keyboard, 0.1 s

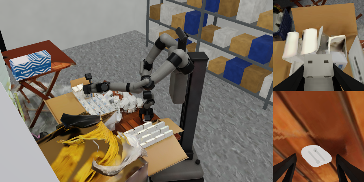R 76 1326 1536, -1 100 1, -100 -1 -4, 64. L -372 1047 1556, -54 50 68, 82 14 55, 38. Camera 1339, 0 56 83, 100 0 0

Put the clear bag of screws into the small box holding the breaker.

L> a2 f2 s1 i1 l1 x38
